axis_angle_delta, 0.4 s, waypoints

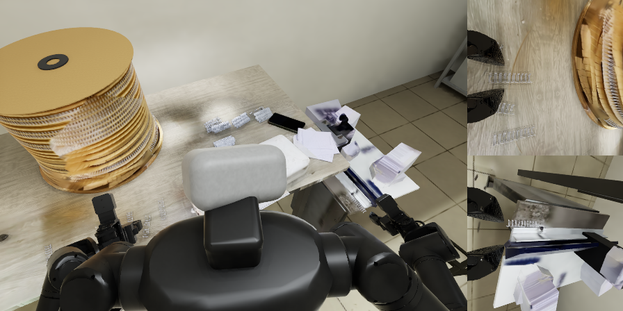R 346 -592 -134, 71 -10 -70, 32 -83 45, 36. L 267 344 33, 62 19 -76, 29 -96 0, 36. Camera -144 1 849, 65 -2 -76, -6 -100 -2

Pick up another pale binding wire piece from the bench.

right position: 0.0 0.0 0.0; rotation: 0.84 0.10 0.53 0.1; gripper: 3.6
left position: 0.1 -0.1 -1.9; rotation: -0.89 0.45 0.05 0.5; gripper: 3.6
